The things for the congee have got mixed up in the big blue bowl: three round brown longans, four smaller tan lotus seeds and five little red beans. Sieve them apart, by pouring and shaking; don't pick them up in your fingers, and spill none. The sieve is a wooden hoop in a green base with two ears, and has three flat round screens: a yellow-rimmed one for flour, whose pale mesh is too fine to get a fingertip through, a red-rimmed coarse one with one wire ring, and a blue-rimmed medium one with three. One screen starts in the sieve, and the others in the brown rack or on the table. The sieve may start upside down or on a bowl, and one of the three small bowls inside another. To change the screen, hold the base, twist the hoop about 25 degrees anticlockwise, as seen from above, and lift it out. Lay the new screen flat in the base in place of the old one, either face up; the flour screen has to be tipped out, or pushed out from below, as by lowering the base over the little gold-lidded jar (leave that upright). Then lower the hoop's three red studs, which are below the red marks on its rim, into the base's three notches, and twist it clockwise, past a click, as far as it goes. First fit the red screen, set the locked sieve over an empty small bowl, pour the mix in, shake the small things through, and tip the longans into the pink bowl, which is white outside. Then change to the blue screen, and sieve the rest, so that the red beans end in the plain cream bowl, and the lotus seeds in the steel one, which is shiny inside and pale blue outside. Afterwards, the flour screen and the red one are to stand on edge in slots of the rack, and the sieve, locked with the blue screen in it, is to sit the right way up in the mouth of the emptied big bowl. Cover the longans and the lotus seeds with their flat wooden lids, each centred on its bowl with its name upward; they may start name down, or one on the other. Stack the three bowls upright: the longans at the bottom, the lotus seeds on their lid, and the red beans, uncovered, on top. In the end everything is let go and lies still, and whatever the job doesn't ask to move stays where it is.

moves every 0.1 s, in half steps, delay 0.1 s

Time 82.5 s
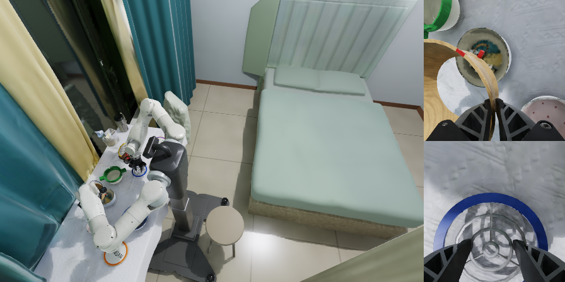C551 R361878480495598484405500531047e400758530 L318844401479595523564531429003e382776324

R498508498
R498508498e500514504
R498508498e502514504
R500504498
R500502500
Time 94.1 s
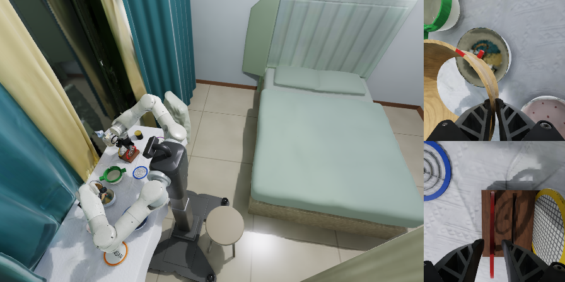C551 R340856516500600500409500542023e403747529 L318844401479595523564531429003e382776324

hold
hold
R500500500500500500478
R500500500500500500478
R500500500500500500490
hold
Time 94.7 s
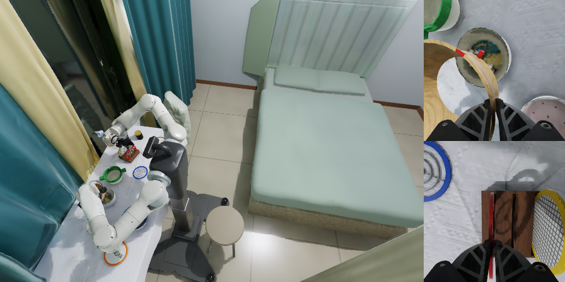C551 R340856516500600500409500542004e403747529 L318844401479595523564531429003e382776324

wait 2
R500488500
R500476498
R500470498
R500470500502500502498
R500470500
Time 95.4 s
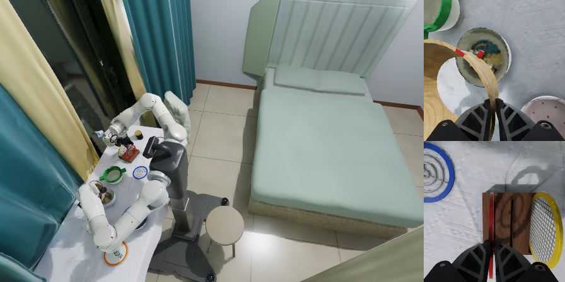C551 R340852515500600500409500542004e404745529 L318844401479595523564531429003e382776324

R500470500
R500470502
R502474502500500502498e516494509
R500480492502498508498e519498513
R495484480503498512498
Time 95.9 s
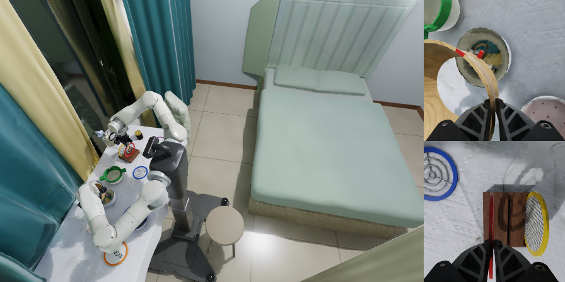C551 R340845514498600501409498542004e407742530 L318844401479595523564531429003e382776324

R495482474503496512498
R495482474503496512498
R495482474503496512498
R495484474503496512498
R495484474503498512498
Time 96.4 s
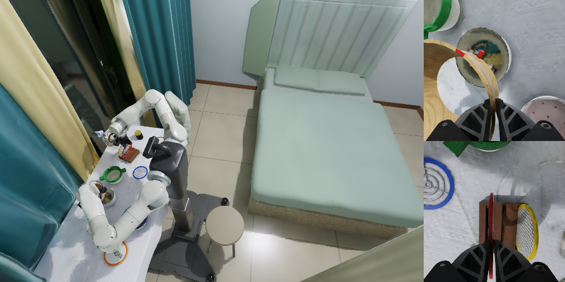C551 R338841509487599504409487539004e410741531 L318844401479595523564531429003e382776324

R495484474503498512498
R495484474505496512498
R495486472505496514498
R497486472503496514498
R499488476502496510498e504484494
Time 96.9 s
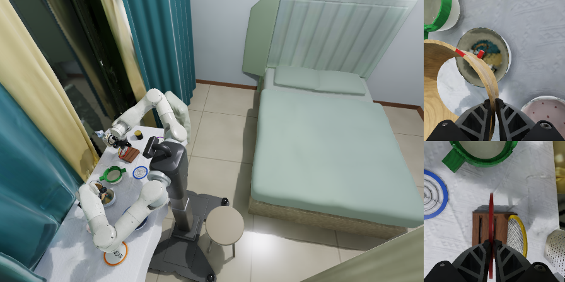C551 R336837502476597507410475536004e412740532 L318844401479595523564531429003e382776324

R495488476502496510498e500482490
R493490476505496512498
R497492474505496514498
R497492470503496514498
R499494470503496512498e495486488
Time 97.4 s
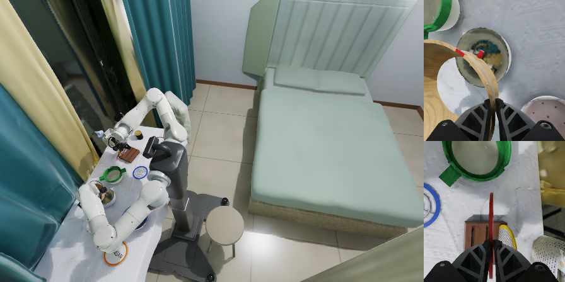C551 R335834496465593510413464532004e412738531 L318844401479595523564531429003e382776324

R499496478502496508498e493476482
R497496480504496510498
R495500478505496512498
R499502470505496512498
R497502468505496514498e483486479
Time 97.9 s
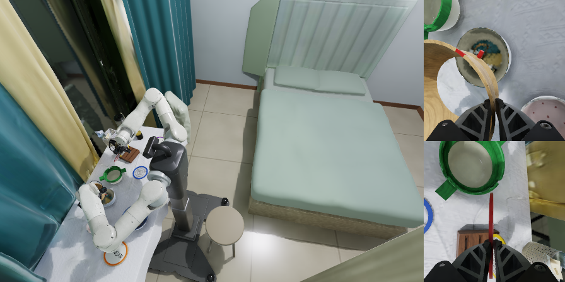C551 R333833490455589511416454528004e410737529 L318844401479595523564531429003e382776324

R496502466503494514498e481480473
R499502484504496508498
R499506486504498506498
R497510480504498510498e479490475
R499512470503496512498e475488469
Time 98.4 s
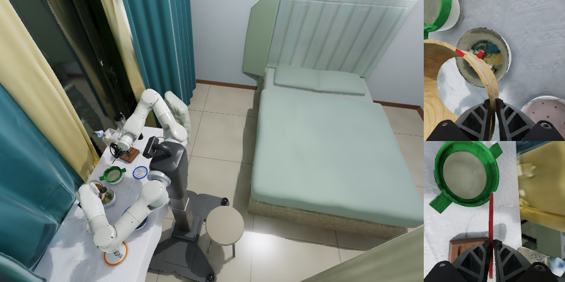C551 R332834484446583513421444525004e406735525 L318844401479595523564531429003e382776324

R497512474505494512498
R497512474505494512498
R501512478502496508498
R501512478502498508498e474490465
R497514476502498510498e470488455
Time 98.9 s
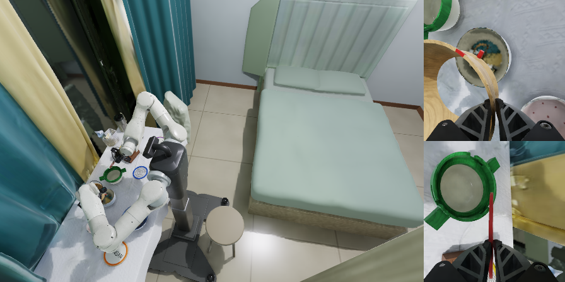C551 R331836477437576513426436520004e400736520 L318844401479595523564531429003e382776324

R495514478507496512498
R497516480504496510498
R501516476502496508498
R499514478502496508498e475506469
R499512482502498506498e478500467
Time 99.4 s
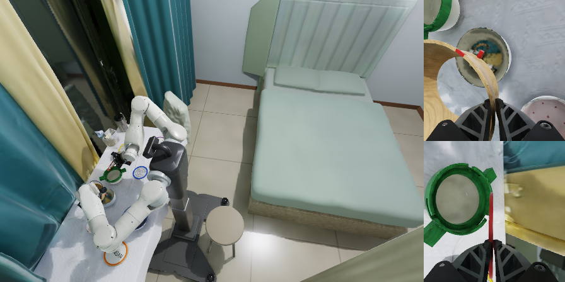C551 R329838472429569514433428516004e393737512 L318844401479595523564531429003e382776324

R499510488502498506498
R497510488502498506498
R499510488502498506498
R497508488
R497508488500498504498
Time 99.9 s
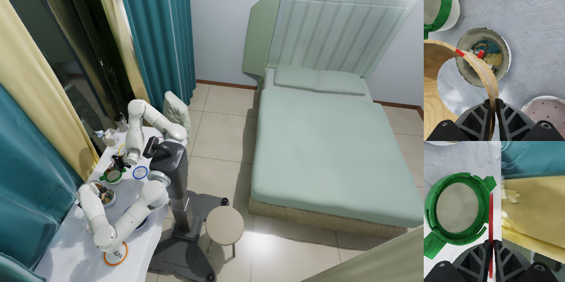C551 R329840468425565514436424513004e389738507 L318844401479595523564531429003e382776324

R496506490500498506498e487504479
R500508492e489502478
R498506496502500504498
R496502496
R500506494502500502498
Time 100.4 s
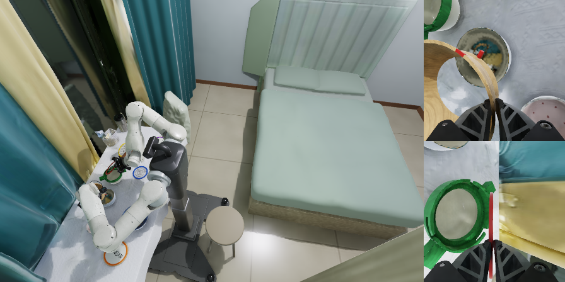C551 R328842466423562514439422512004e386740503 L318844401479595523564531429003e382776324

R498504492500500504498
R498504492
R498504494500498504498
R498504494
R500506494
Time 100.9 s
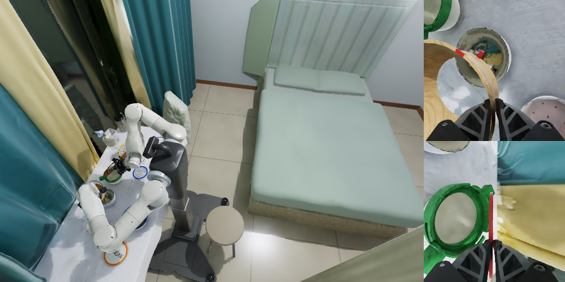C551 R328842464421560513441420511004e384742502 L318844401479595523564531429003e382776324

R498504496502500502498
R498504494502500504498
R500504494
R500504496500500502498
hold
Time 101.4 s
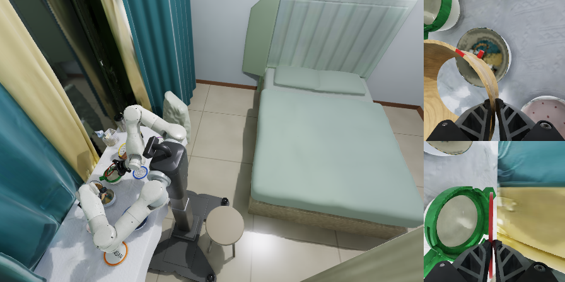C551 R328843463420558514443418509004e383744500 L318844401479595523564531429003e382776324

hold
hold
hold
R498510500500500506498
R500518500500500510498
R504528500502500508498
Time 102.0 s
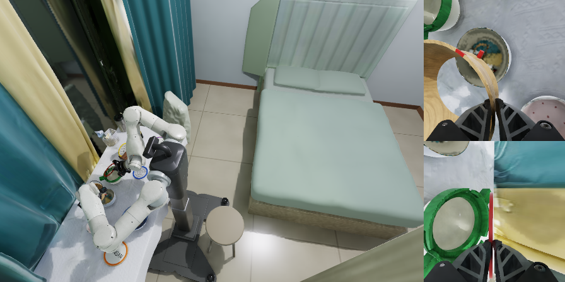C551 R327844462417555514446416510004e382746499 L318844401479595523564531429003e382776324

R502524500502500506498
R502522502502500506498
R502514502
R502514500500500504498
R500512500500500506498
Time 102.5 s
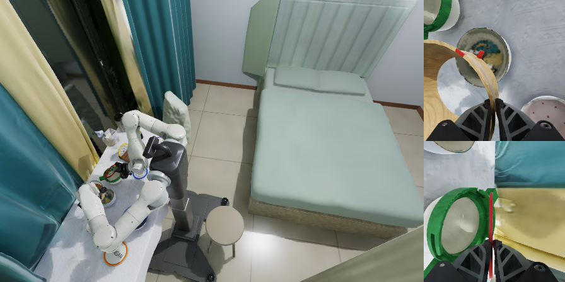C551 R328849462415550514451413509004e379753497 L318844401479595523564531429003e382776324

R502516502502500506498
R500514500
R500512500500500504498e493508482
R500510500e493506480
R502510502502498504498
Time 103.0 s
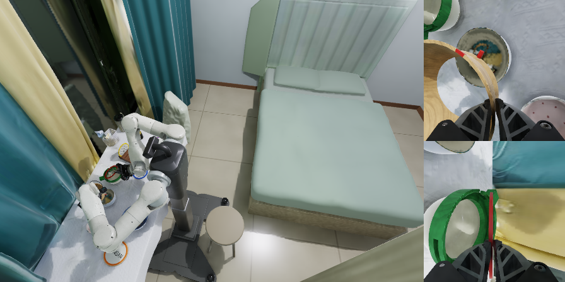C551 R327851462412546515455411508004e377757494 L318844401479595523564531429003e382776324

R500508504
R500510502502500502498
R500508500502500504498
R502508500e495504476
R502506502e495496476
